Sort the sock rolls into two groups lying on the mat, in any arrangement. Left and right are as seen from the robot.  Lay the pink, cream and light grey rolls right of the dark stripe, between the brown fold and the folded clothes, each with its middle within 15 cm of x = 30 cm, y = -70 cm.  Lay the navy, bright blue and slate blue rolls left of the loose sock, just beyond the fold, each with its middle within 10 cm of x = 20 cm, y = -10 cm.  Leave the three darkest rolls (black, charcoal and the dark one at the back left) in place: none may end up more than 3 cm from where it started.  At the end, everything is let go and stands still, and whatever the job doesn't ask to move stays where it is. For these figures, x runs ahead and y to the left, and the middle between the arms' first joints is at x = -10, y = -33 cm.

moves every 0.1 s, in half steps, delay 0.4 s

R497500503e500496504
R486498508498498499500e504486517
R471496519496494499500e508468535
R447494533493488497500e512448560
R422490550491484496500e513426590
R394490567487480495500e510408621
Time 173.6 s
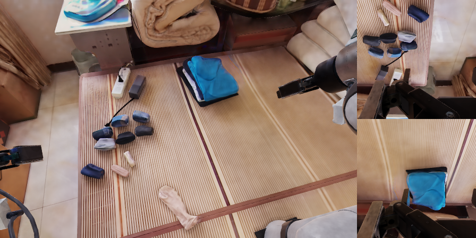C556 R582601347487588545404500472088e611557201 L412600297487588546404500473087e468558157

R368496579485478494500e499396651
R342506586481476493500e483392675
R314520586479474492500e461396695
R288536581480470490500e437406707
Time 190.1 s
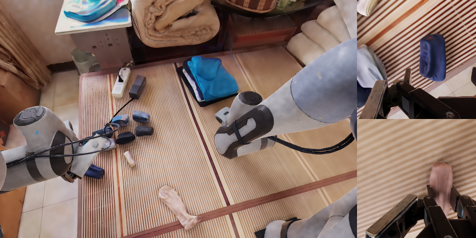C556 R555695348500600500488500401029e577537286 L413679321500600500466500406078e439535240

R506438489 L499544504
R507458488 L499524504
R509470488 L499514504
R510478491 L499510502
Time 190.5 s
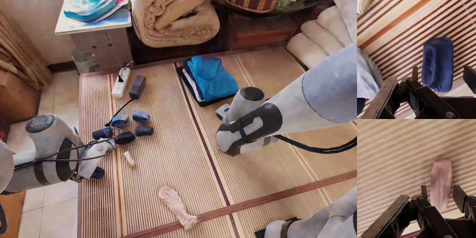C556 R555690349499600500489500401043e580535282 L413689321500600500468500405068e435538246

R511482493498502495500 L499508502
R510482495498502495500 L500510500
R512480496500504496500 L501512498
R511478498500504494500 L501512498
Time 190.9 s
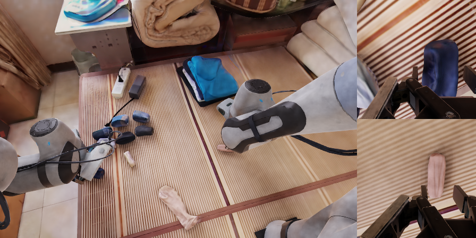C556 R554683348498600501489500401043e587533276 L413693321501600500468500405068e432540249

R511478498500504494500 L501512498
R511484498500502494500 L501510498
R513490500 L501508498
R513496500 L500506500
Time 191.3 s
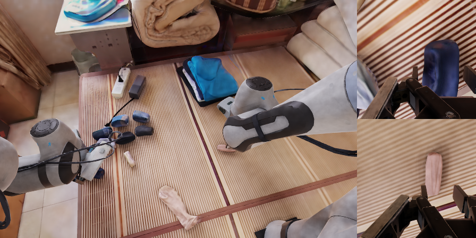C556 R554680347498600500489500401043e589532273 L413693321500600500468500405068e432540250

R515500501500504496500 L500506500
R515500499500504496500 L500504500
R515500499500504496500
R511500500
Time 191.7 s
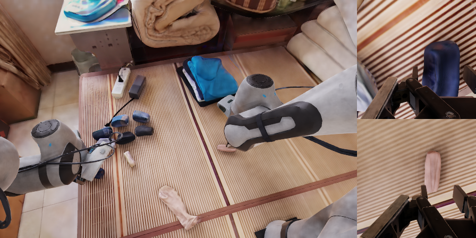C556 R554677347498600500489500401043e591531271 L413694321501600500468500405068e432540251

R504500500
hold
hold
hold
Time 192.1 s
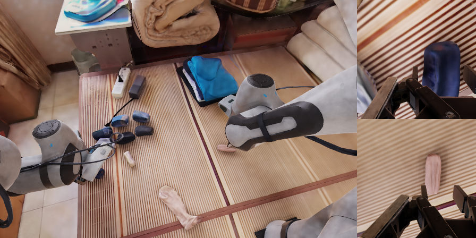C556 R555678347499600500488500401043e591531271 L413695321500600500468500405068e432541251

hold
hold
hold
hold
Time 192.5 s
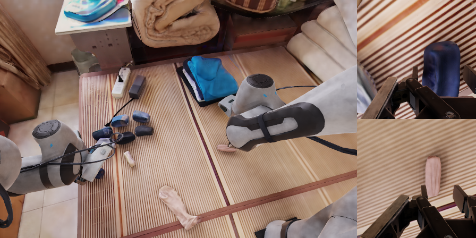C556 R556678347500600500487500401043e591531271 L413695321500600500468500405068e432541251

L500500500500500500460
L501500498500500500460
L501500498500500500460
L501500498500500500460
L501502496500500500460
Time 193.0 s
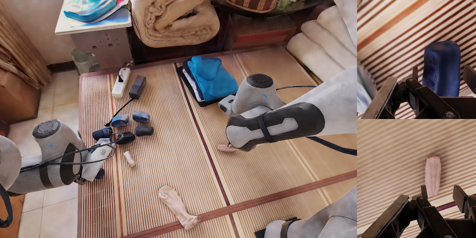C556 R556678347500600500487500401043e591531271 L413695321500600500468500405067e432541251

L501502496500500500460
L501502496500500500460
hold
hold
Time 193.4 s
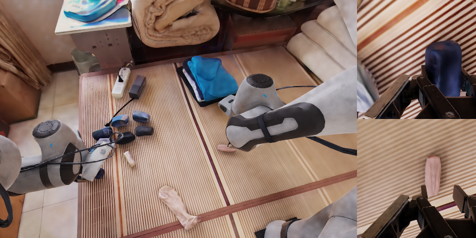C556 R556678347500600500487500401043e591531271 L413695321500600500468500405045e432541251

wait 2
R472496496500506500512 L501488496
R445492494500512500512 L501474496
R418490491500518500511 L501460496
R400488492500520500500 L502446494
R395488495498522499500 L504434491
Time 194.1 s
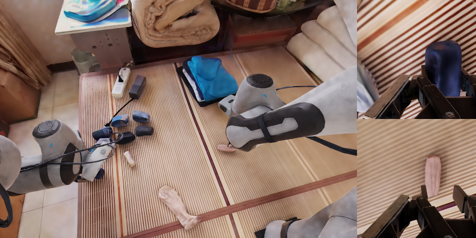C556 R556678347500600500487500401043e591531271 L413695321500600500468500405045e432541251

R396490497498522499500 L506426485
R396494499498524499500 L512426474
R395502501496524499500 L513430464
R393510500496524499500 L517438455
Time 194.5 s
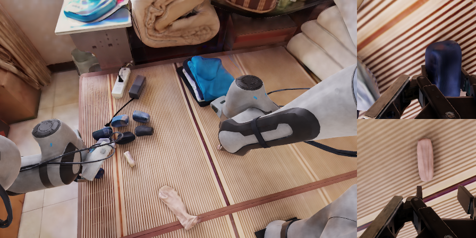C556 R546676345499600501479501402054e590531270 L413694322500600500468500405045e432540250

R390516502494524498500 L519444449499504497490
R388522503494526500500 L520452446
R384526501494526500500 L523456445
R382528501494526500500 L523462445
